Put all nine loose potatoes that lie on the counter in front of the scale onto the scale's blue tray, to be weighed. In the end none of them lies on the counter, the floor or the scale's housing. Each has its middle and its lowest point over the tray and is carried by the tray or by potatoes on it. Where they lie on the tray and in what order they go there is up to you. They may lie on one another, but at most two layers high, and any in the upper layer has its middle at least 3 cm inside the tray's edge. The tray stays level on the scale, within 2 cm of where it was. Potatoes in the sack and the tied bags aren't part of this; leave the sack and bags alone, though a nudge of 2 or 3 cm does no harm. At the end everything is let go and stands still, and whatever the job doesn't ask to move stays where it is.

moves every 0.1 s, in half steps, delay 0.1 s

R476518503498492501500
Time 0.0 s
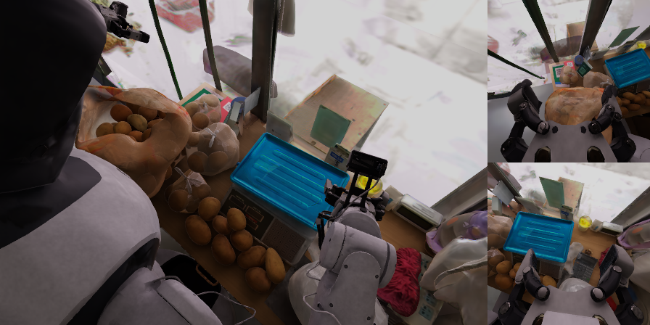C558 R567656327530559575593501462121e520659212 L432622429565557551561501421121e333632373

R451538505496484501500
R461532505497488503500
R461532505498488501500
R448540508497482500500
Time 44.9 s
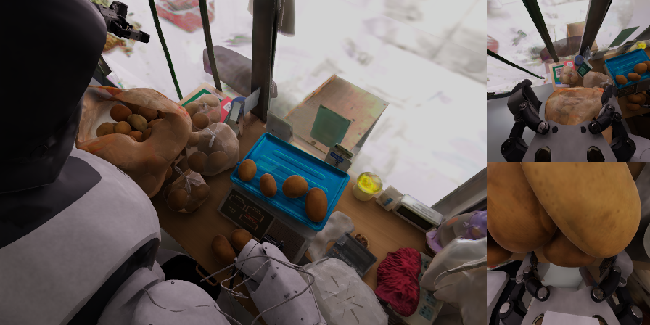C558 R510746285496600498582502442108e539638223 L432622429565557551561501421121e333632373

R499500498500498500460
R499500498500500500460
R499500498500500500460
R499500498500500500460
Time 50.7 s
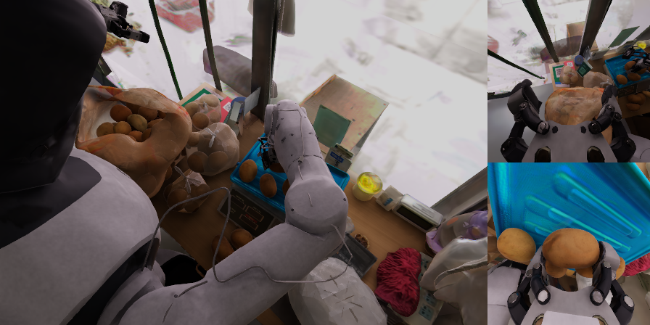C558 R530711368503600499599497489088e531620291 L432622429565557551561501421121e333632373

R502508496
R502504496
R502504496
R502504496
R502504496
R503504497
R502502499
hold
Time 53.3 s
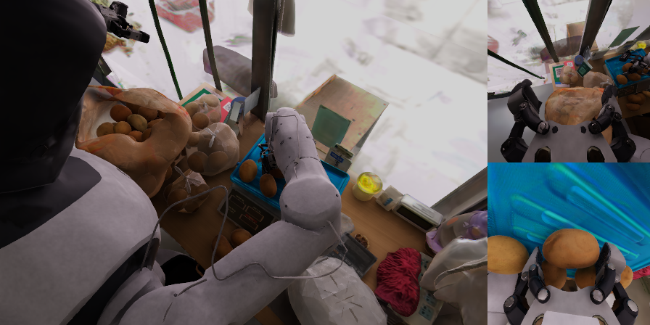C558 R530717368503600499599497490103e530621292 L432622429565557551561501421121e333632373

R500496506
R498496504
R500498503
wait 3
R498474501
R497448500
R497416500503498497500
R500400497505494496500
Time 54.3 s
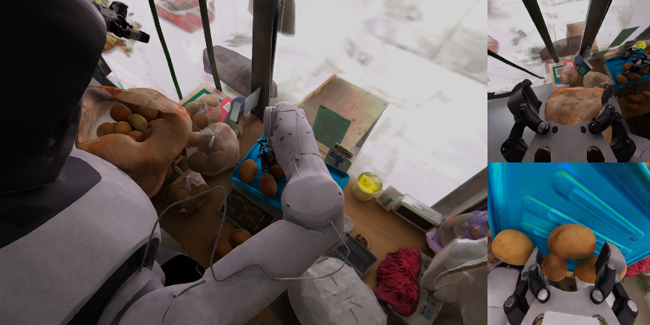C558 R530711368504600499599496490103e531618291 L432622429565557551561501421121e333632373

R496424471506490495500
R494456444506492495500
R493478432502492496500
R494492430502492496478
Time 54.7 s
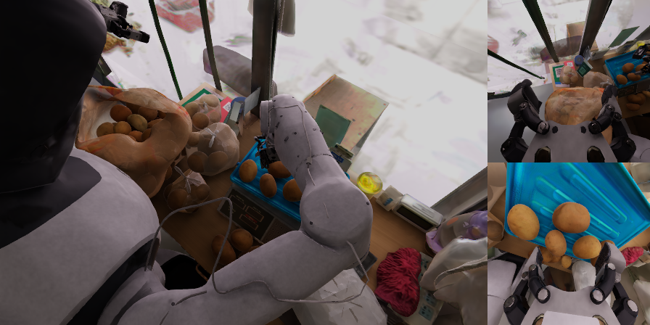C558 R528698361507600503600493496103e536609282 L432622429565557551561501421121e333632373

R493504429505494496478
R492510422502494496486
R491512423502492496500
R492514424503492497500
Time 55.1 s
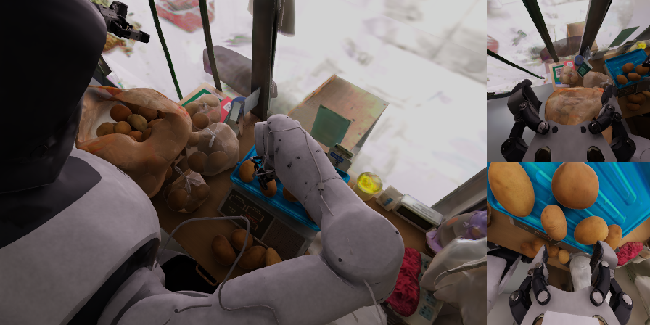C558 R527698348510599506599490501082e542607270 L432622429565557551561501421121e333632373

R492518424503494497500
R492518424502494496500
R489520424502492496500
R489520424502494496500
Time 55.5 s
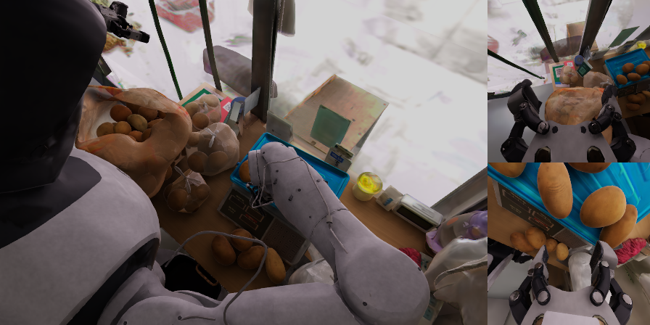C558 R525701334513599509599486506082e545607257 L432622429565557551561501421121e333632373

R491522423503494497500
R491524426503494497500
R491524426502494496500
R489528427502494496500
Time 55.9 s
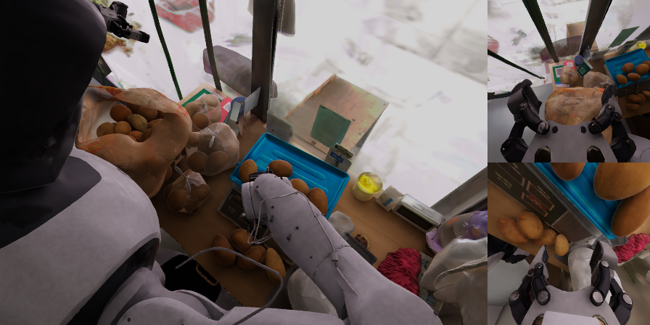C558 R524706318517598513598482512082e545609242 L432622429565557551561501421121e333632373

R491530426503494497500e494530423
R491532426502494499500e488534420
R488542428500494500500
R488544436500494500500
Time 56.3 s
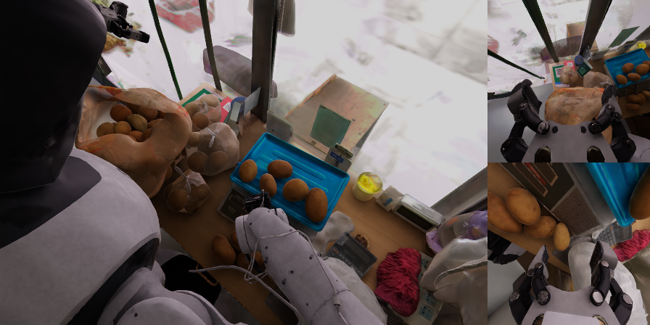C558 R523710307519597517596478516082e544613230 L432622429565557551561501421121e333632373

R489540445500496500500
R491534457500498500500
R493520474
R495520483499500498500
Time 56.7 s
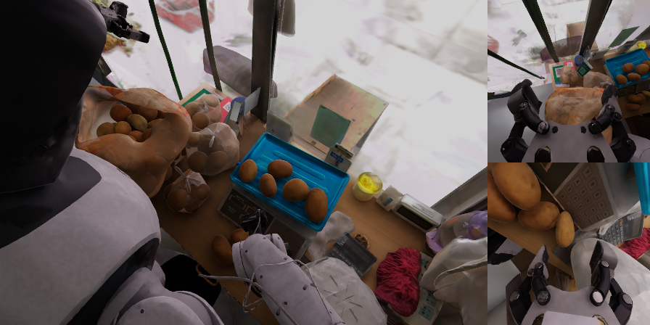C558 R522717298519596519596477519082e542617221 L432622429565557551561501421121e333632373

R499522487
R497526484498498501500
R499522487
R499520487500498500500
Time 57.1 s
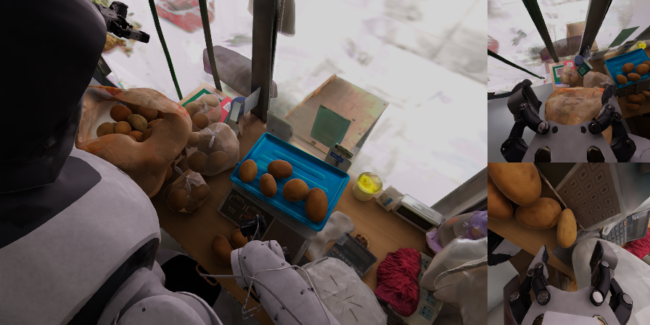C558 R522720297520596520595476520082e541618221 L432622429565557551561501421121e333632373

R499518490
R498518489
R499516490
R499514490
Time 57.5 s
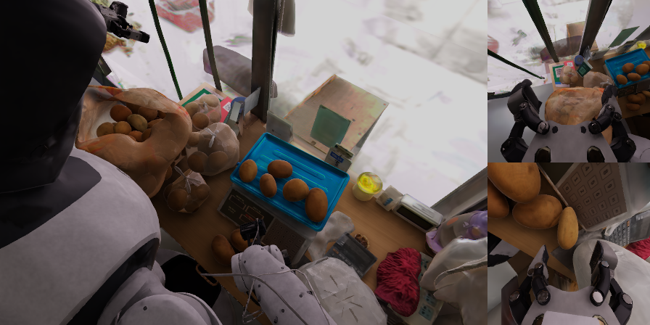C558 R522723296520596521595476520082e541619221 L432622429565557551561501421121e333632373

R499508493
R499504496
R499502496
R499504496
R499504496
R499502496
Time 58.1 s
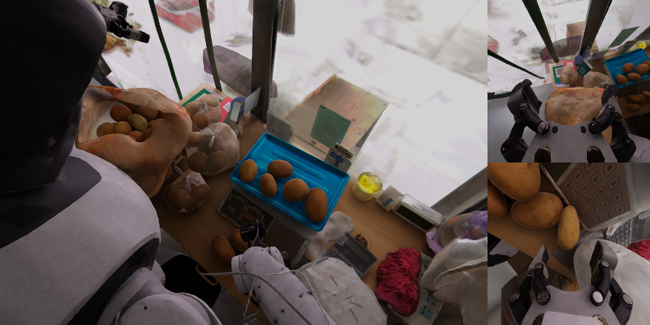C558 R522725295520596520595476520082e541619221 L432622429565557551561501421121e333632373

hold
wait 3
R505524503
R511548506
R514560507
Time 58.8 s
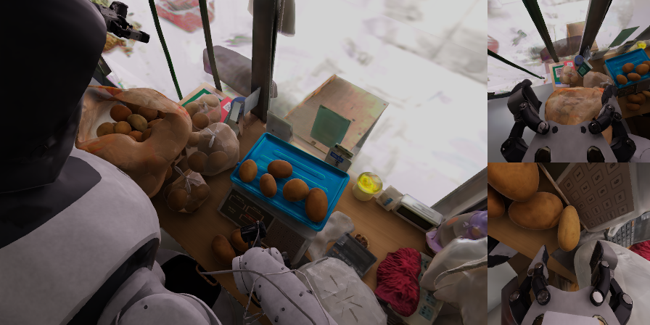C558 R523729296520596520595476520082e542620224 L432622429565557551561501421121e333632373

R515558508
R512548508
R510538505
R505528506
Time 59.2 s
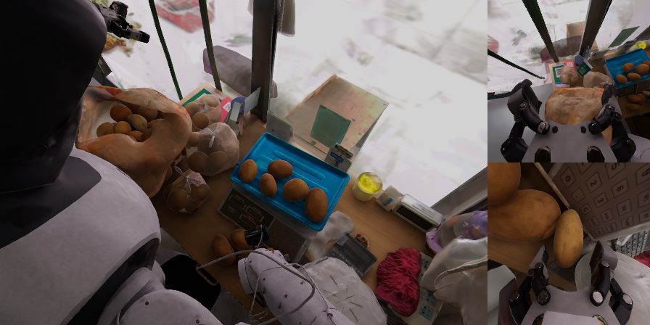C558 R525739297520596520595476521082e544622232 L432622429565557551561501421121e333632373

R505522506
R503512503499498498460
R501504502500500497460e499508496
R500500503502500499460e498508491
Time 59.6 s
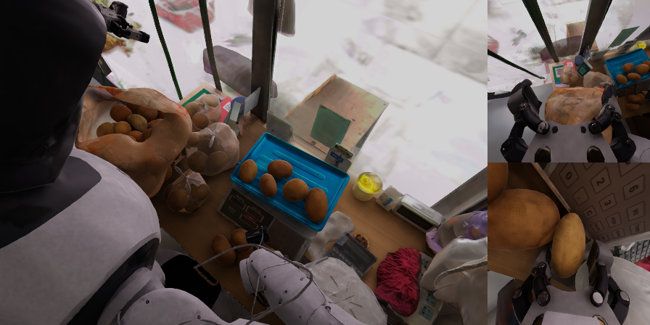C558 R526742297521596519595475521063e545624234 L432622429565557551561501421121e333632373

R500500503501500502460
R500500503501500502460
R500498503500500500460
R497480500
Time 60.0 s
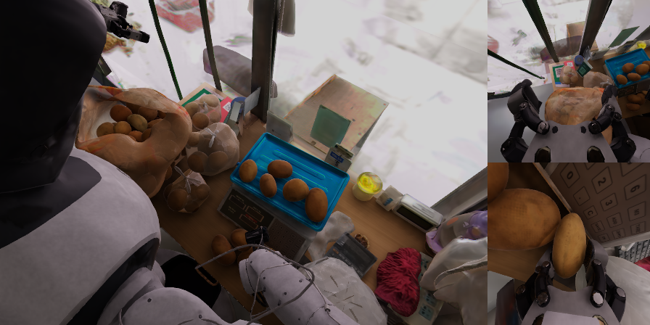C558 R526742297521596520595475521055e544624232 L432622429565557551561501421121e333632373

R492460497
R488430495501504504460
R486410496501506507460
R489400509502508509460
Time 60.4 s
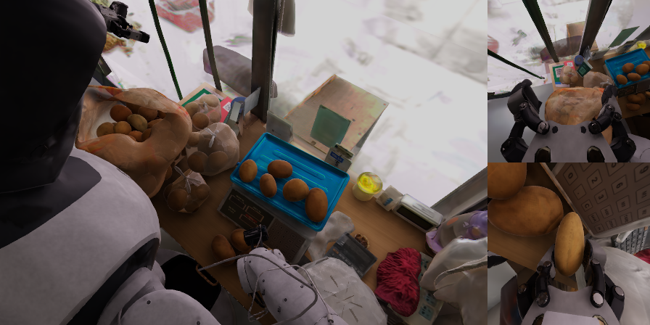C558 R523731294518597517596479520049e543621225 L432622429565557551561501421121e333632373

R489396521504508510460
R494412542504508507490
R496434556504506505490
R500464543e510498523
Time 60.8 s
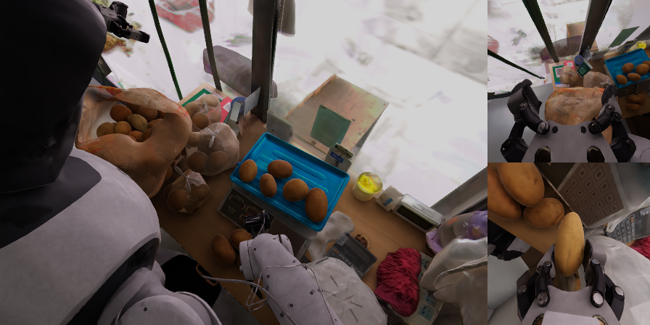C558 R520715300512598516598486514049e540618219 L432622429565557551561501421121e333632373

R504484520e502506506
hold
hold
hold
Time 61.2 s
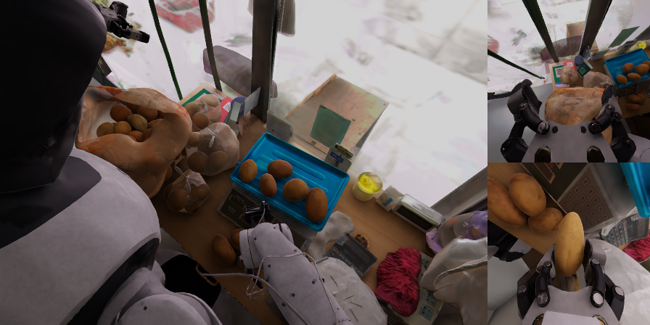C558 R521713302512598517598485514049e542618221 L432622429565557551561501421121e333632373

hold
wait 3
R499476520500504500490
R495450539500506500490
R496436578503506497490
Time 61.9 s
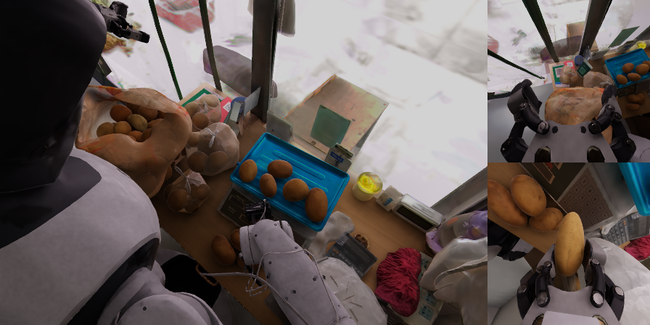C558 R520710303512598515598486512049e542617224 L432622429565557551561501421121e333632373

R495436595502508496490
R495452595503506495490
R496468583503504497490
R495478573502504499490
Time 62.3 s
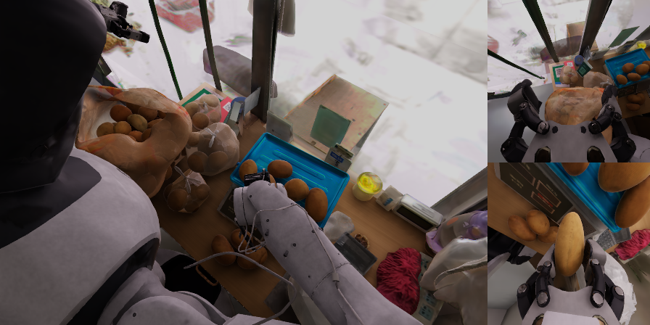C558 R519699322515598516599484506049e546611242 L432622429565557551561501421121e333632373

R498486547
R497490548500504500490
R493492559499506498490
R494488578500506497490
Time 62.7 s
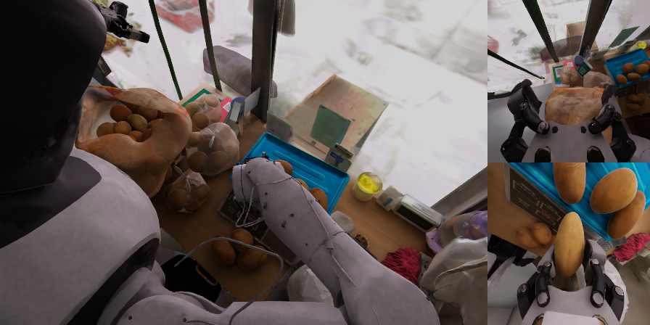C558 R519697333516598515599484502049e545610253 L432622429565557551561501421121e333632373

R494494548
R497496548502504499490
R495498561500506500490
R494494578502506499490
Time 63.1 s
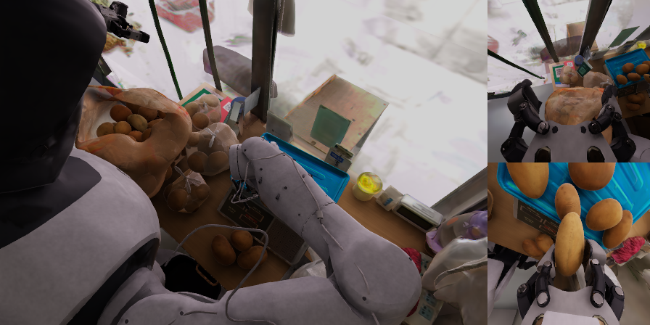C558 R518696342517598514599483499049e544610264 L432622429565557551561501421121e333632373

R495496549
R494500548500502500490
R495502561500504500490
R494498578502506499490
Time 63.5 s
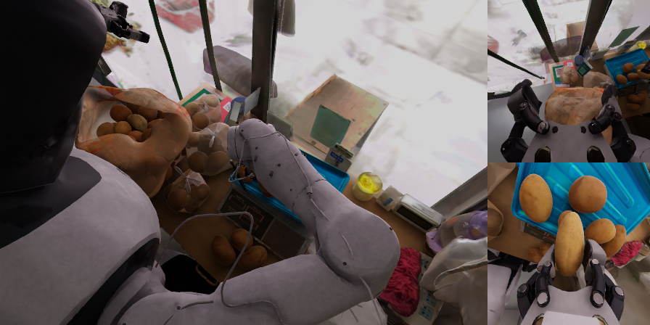C558 R518695354518597514598483496049e541610274 L432622429565557551561501421121e333632373

R494498548
R494500548500504500490e475492544
R495504561499506498490e465494557
R498502579500506497490
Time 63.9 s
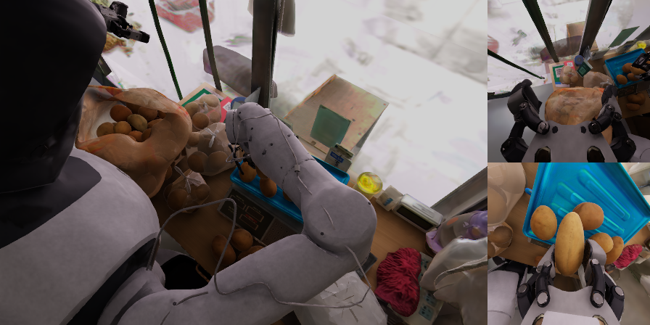C558 R517695367518597513598483491049e535611285 L432622429565557551561501421121e333632373

R498502547
R497508545500504500490
R496514559500506500490
R494514575502506499490
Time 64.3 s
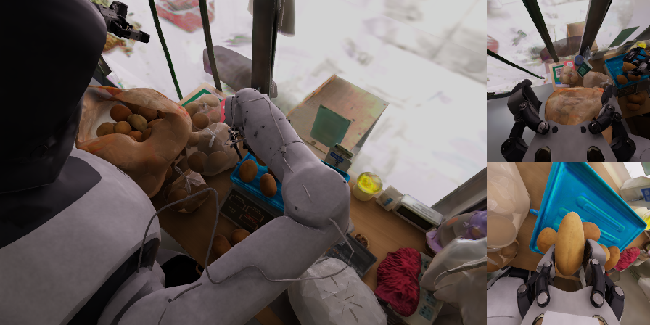C558 R517697378519597512598482488049e528612294 L432622429565557551561501421121e333632373

R494510545
R498528525500504500490
R503546519499506498490
R503550516
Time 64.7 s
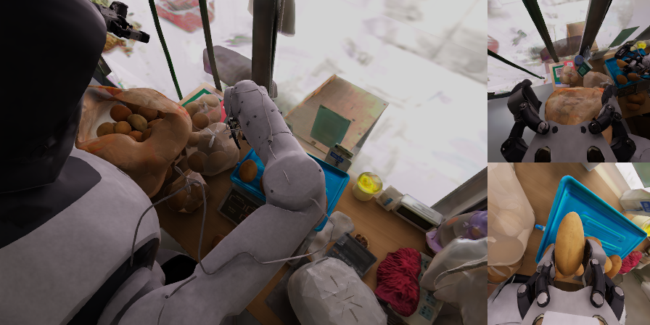C558 R517701385520597512597482485049e522616300 L432622429565557551561501421121e333632373

R502534509
R505528506
R504526505
R504526502
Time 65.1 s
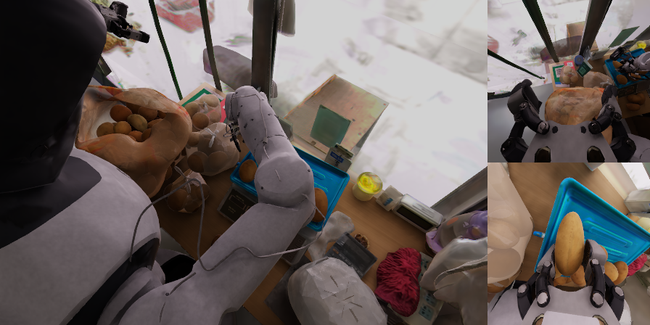C558 R518708387520597511597482484049e519620303 L432622429565557551561501421121e333632373

R504520502
R504514502
R501514502
R503514503
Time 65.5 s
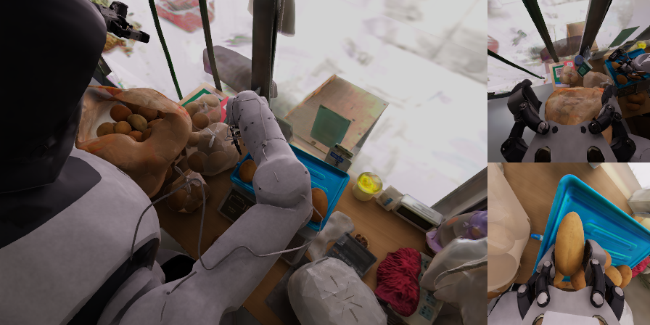C558 R518711387520597511597482484049e518622303 L432622429565557551561501421121e333632373

R503514503
R504510502
R501508502502500499517
R501508502502500499517
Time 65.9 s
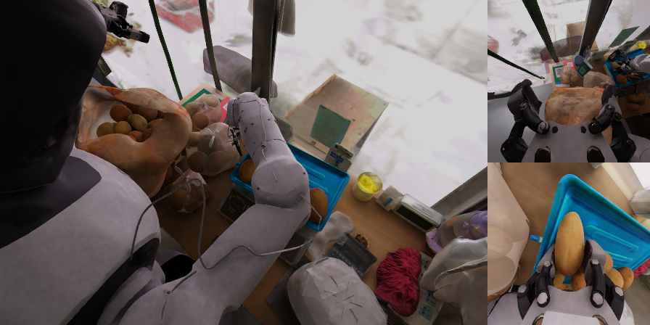C558 R519713387520597511597482484049e518623304 L432622429565557551561501421121e333632373

R500508500500500500514
R502504499
hold
hold
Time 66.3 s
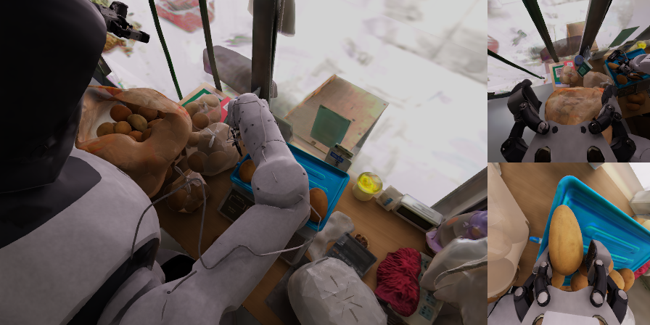C558 R519714387520597512597482483064e518623303 L432622429565557551561501421121e333632373

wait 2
R495478497
R489452496
R487416498508494503500
R487396501516490510500
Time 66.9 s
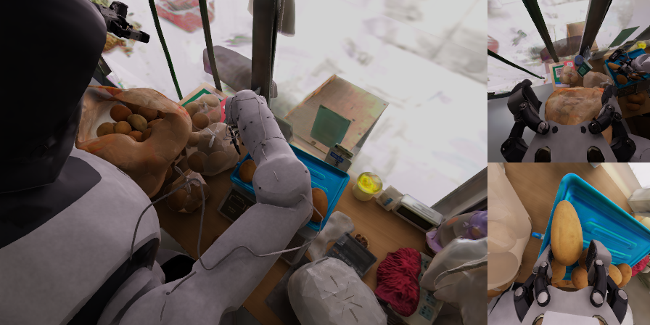C558 R516706386519597513597483485064e522620300 L432622429565557551561501421121e333632373

R490418474518490511500
R488450450516490510500
R487472437512490511500
R488482436513490512518
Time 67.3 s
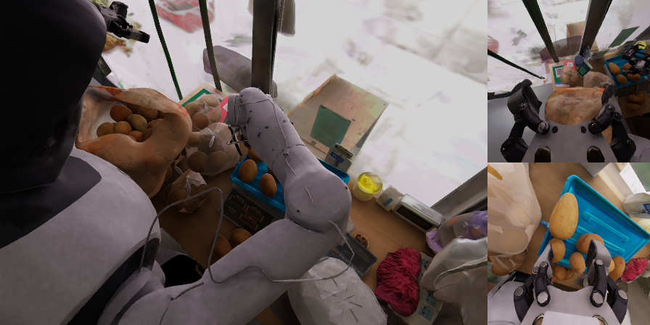C558 R514695378511596524599491490064e533614287 L432622429565557551561501421121e333632373

R490490431515490511518e553518408
R489498427514490509512e546526407
R485504428514490509500
R488508428512490511500
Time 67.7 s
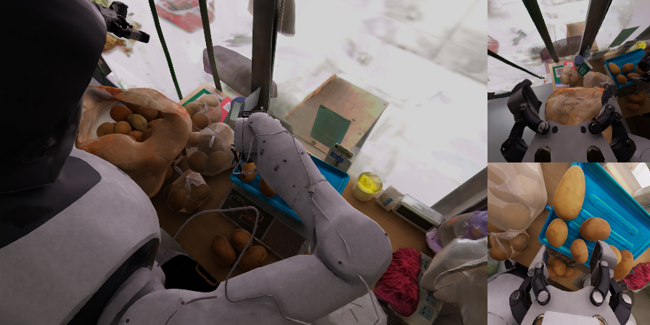C558 R511694365502594534600499497081e542617269 L432622429565557551561501421121e333632373

R489510427512490511500
R492512427514490509500
R489514424512490511500
R489516424512492511500
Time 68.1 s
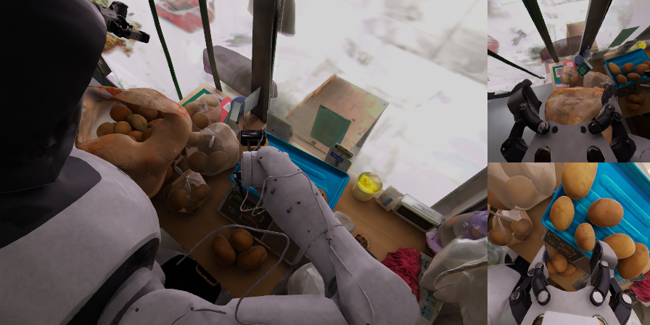C558 R509695353494591542600505504081e546620253 L432622429565557551561501421121e333632373

R489518427512492511500
R489522427512492511500
R489524427512492511500e478518397
R489530427512492511500e474516403
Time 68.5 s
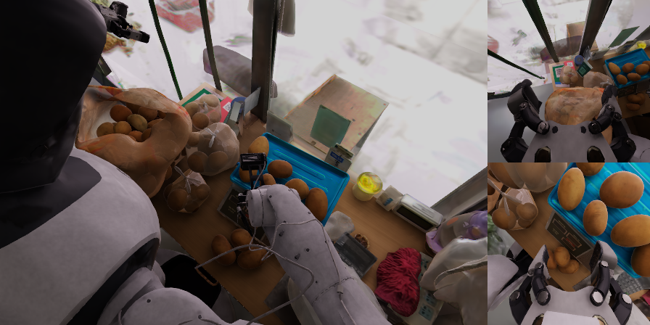C558 R506699337483585550598512513081e544622230 L432622429565557551561501421121e333632373

R489534433512492511500
R489538433509492511500
R485548441509492511500
R487552452511494509500
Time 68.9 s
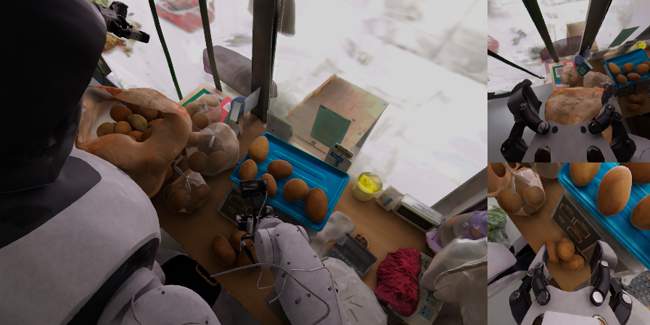C558 R503705326473578557596517522081e539624216 L432622429565557551561501421121e333632373

R490550461508494509500
R493542468505496506500
R495534483504496505500
R493530492504496505500
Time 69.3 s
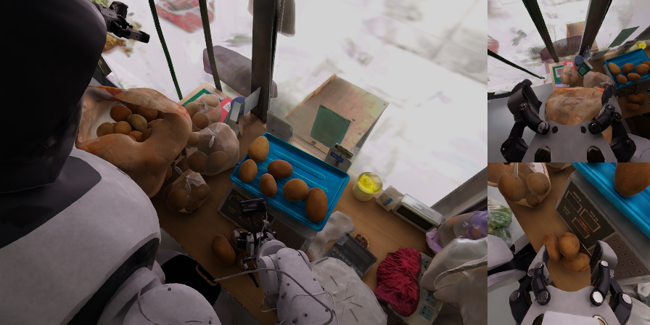C558 R502713320468574560595520526081e537624212 L432622429565557551561501421121e333632373

R496524498
R495520497503498503500
R496516498
R496516498503498503500
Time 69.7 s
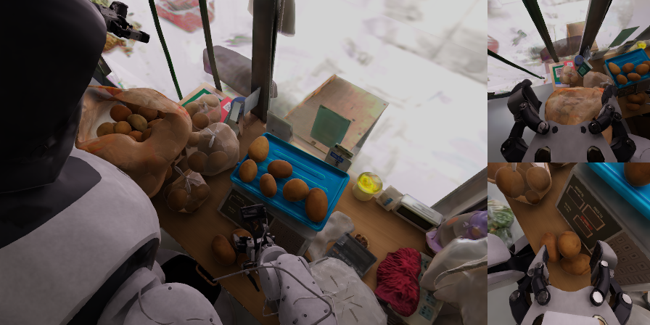C558 R501717320466572561594521528081e537625213 L432622429565557551561501421121e333632373

R494514500
R496516498501498502500
R496510498
R497506500
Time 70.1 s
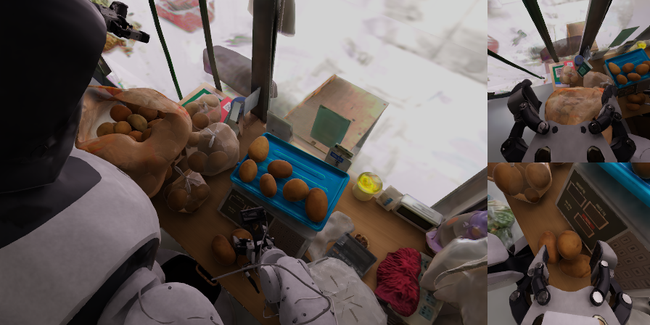C558 R500720319464570561593522529081e538627215 L432622429565557551561501421121e333632373

hold
hold
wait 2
R489524509
R480548517
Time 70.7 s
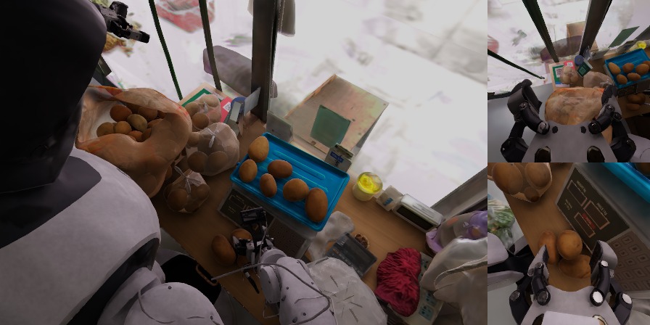C558 R500722320465570562593522529081e539628217 L432622429565557551561501421121e333632373

R476556516
R482550513
R488536511
R491528508
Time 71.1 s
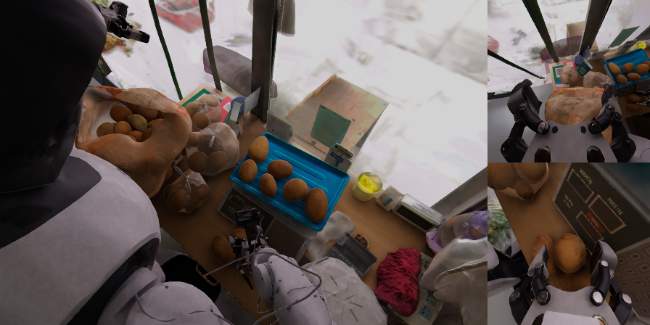C558 R497730323464570562593522529081e540632224 L432622429565557551561501421121e333632373

R495514504501498502460
R497506500500498500460
R502502499500500500460
R500502500500500500460
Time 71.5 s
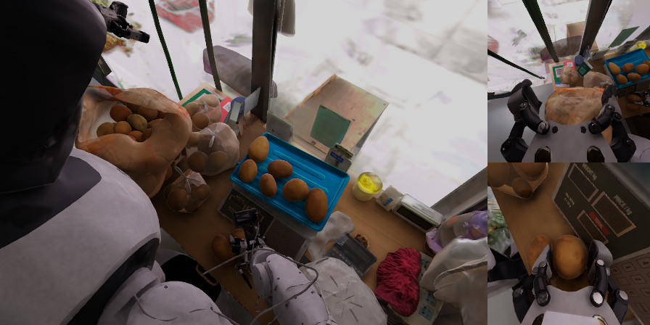C558 R496733324463570562593522530067e541634227 L432622429565557551561501421121e333632373

R502502499500500500460
R502502499499500498460
R506480492
R512458487
